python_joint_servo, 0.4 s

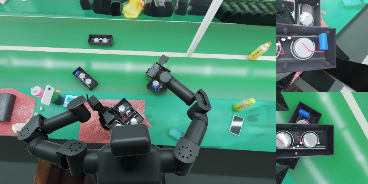R joints -66 -35 68 -85 -137 7 -89, 566 -187 160, 27 -20 -94, -59 -80 -1, 108. L joints -47 70 -57 -144 10 22 -83, 201 118 212, -36 -35 -87, -69 72 0, 92. Camera 51 -47 1244, 34 2 -94, 0 -100 -2
right.servo_j([-1.149, -0.607, 1.194, -1.491, -2.395, 0.119, -1.550])
right.gripper.move(0.108)
left.servo_j([-0.820, 1.214, -1.003, -2.518, 0.168, 0.379, -1.450])
left.gripper.move(0.092)

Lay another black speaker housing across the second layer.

right.servo_j([-1.148, -0.588, 1.264, -1.390, -2.386, 0.133, -1.438])
left.servo_j([-0.772, 1.204, -1.057, -2.470, 0.092, 0.326, -1.409])
left.gripper.move(0.051)
